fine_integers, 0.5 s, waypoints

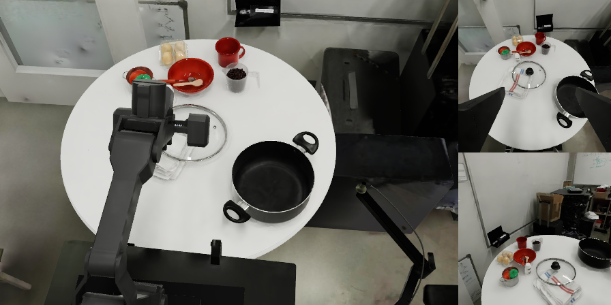R 355 -5 488, 75 -1 -66, 0 -100 2, 86. Camera -208 -197 1266, 54 6 -84, 12 -99 0
35478,-451,48826,28495,78,12819,8600

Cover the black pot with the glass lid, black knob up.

39043,-318,47571,28580,53,12770,8600
